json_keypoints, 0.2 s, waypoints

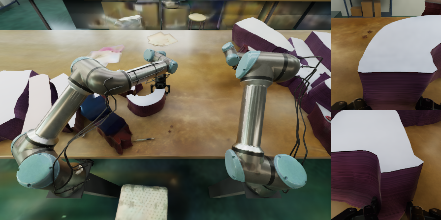R 759 -656 25, -20 -67 -71, -96 29 0, 48. L 521 31 22, -74 2 -67, 3 100 0, 69. Camera -112 -2 762, 58 0 -81, 0 -100 0
{"right": {"points": [782.9, -574.7, 110.6, 791.0, -665.3, 25.3, 726.2, -645.8, 25.3]}, "left": {"points": [610.2, 29.3, 102.1, 522.1, 75.9, 21.8, 519.8, -13.4, 22.2]}}

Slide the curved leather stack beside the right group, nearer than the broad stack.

{"right": {"points": [783.0, -574.7, 110.9, 775.2, -660.4, 25.5, 742.5, -650.6, 25.5]}, "left": {"points": [610.3, 29.2, 102.1, 521.6, 55.8, 21.9, 520.3, 6.7, 22.1]}}
